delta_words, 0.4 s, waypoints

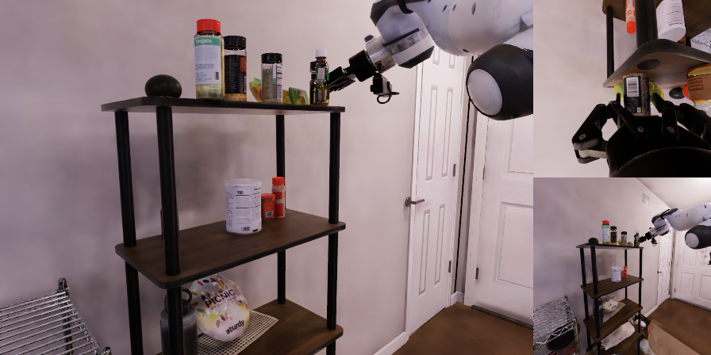R 158 -103 1050, -80 45 39, -45 -1 -89, 66. Camera 293, 0 15 99, 100 1 0

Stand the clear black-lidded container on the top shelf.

R right 1 up 4 tipright 1 open 1
